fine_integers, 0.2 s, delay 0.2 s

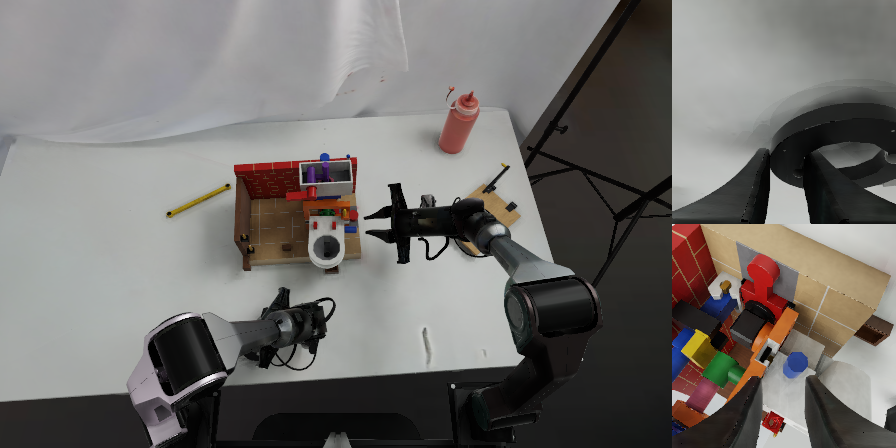R 367 -92 133, 26 75 -61, -86 -10 -50, 24. L 172 156 29, 12 53 -84, -97 25 2, 19. Camera -7 -10 940, 42 0 -91, -3 -100 -1
36747,-9189,13323,-18337,12952,3029,2441,17203,15587,2859,-16169,20981,5028,1857

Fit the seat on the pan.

36764,-9180,13320,-18339,12947,3032,2460,17166,15526,4783,-16246,20998,5072,0
